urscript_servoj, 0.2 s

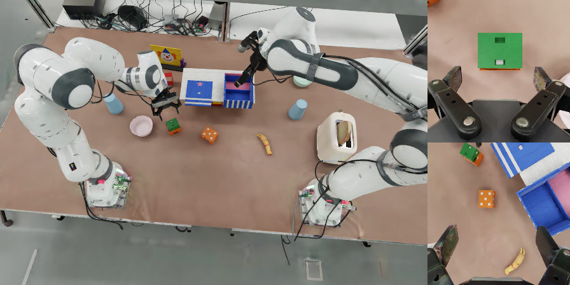R joints 40 -14 5 -125 25 127 -27, 350 -81 389, -2 43 -90, 87 -44 -23, 85. L joints -58 8 25 -141 -35 132 145, 316 256 93, -36 -22 -91, -52 86 0, 85. Camera -292 -4 1190, 40 2 -92, 8 -100 2
servoj([0.6900, -0.2425, 0.0791, -2.1734, 0.4377, 2.2217, -0.4691]) # right
rq_move(0) # right
servoj([-1.0107, 0.1367, 0.4380, -2.4681, -0.6133, 2.3039, 2.5362]) # left
rq_move(0) # left

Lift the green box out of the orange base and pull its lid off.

servoj([0.6880, -0.2445, 0.0812, -2.1763, 0.4260, 2.2240, -0.4657]) # right
rq_move(1) # right
servoj([-1.0224, 0.1646, 0.4305, -2.4766, -0.6449, 2.3304, 2.5550]) # left
